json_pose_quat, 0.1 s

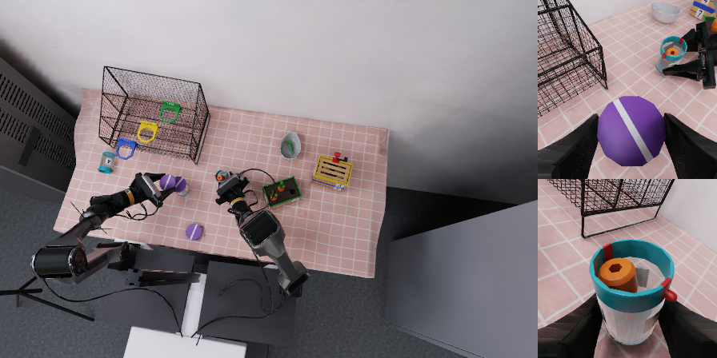R 328 -6 46, 74 49 -47, 65 -70 30, 48. L 259 186 125, 59 -58 -56, -68 -73 3, 59. Camera -6 -209 1212, 29 4 -96, 14 -99 1
{"right": {"position": [0.328, -0.006, 0.046], "rotation": [0.061, -0.767, -0.381, -0.513], "gripper": 0.048}, "left": {"position": [0.259, 0.186, 0.125], "rotation": [0.183, 0.824, -0.319, 0.431], "gripper": 0.059}}

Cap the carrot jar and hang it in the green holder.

{"right": {"position": [0.327, 0.003, 0.052], "rotation": [0.054, -0.751, -0.406, -0.518], "gripper": 0.003}, "left": {"position": [0.268, 0.156, 0.137], "rotation": [0.208, 0.798, -0.341, 0.452], "gripper": 0.017}}
